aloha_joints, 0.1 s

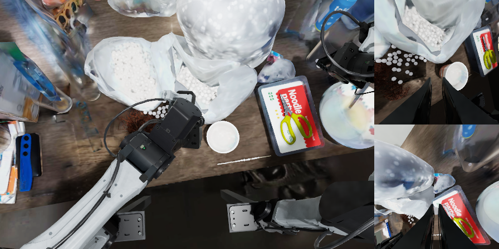R joints -31 102 98 -66 -28 1, 385 -369 211, 51 25 -83, -32 -83 -45, 11. L joints -44 85 61 -35 2 -37, 266 -32 132, 36 -39 -85, -20 -92 34, 22. Camera 148 -8 762, 19 -2 -98, -7 -100 1
[-0.765, 1.482, 1.072, -0.603, 0.035, -0.641, 0.23, -0.539, 1.782, 1.713, -1.146, -0.489, 0.012, 0.11]

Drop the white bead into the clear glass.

[-0.776, 1.588, 1.190, -0.752, -0.086, -0.827, 0.22, -0.521, 1.867, 1.816, -1.054, -0.317, 0.029, 0.08]
